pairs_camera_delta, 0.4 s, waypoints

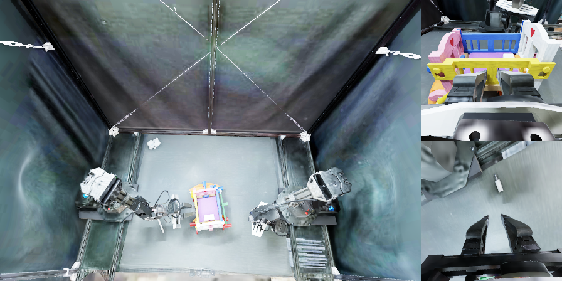R 252 399 1110, 31 42 85, -36 88 -31, 26. L -77 336 1085, 95 3 31, 13 88 -46, 15. Camera 1215, 2 -47 -88

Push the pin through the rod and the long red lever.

R: position x=+34 y=+29 z=-22 rotation rx=-10.4 ry=+0.7 rz=-21.4 grip=+2 | L: position x=+0 y=+0 z=+0 grip=-15
